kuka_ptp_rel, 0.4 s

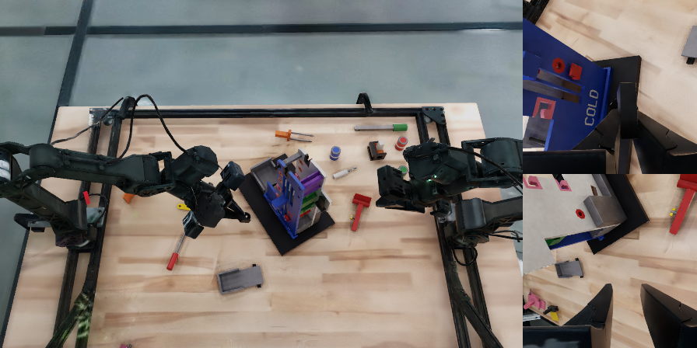R joints -3 49 52 -58 -1 89, 9 -236 219, 2 58 -82, -3 -82 -58, 19. L joints 12 85 43 -3 19 64, 25 73 125, -18 -73 -66, -56 63 -54, 9. Camera -310 11 1041, 43 1 -90, 0 -100 -1

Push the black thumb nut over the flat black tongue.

R: GRIP(19.6)
L: PTP_REL {A1 0.13, A2 -2.09, A3 -1.59, A4 10.89, A5 -1.93, A6 6.64}
L: GRIP(0.0)
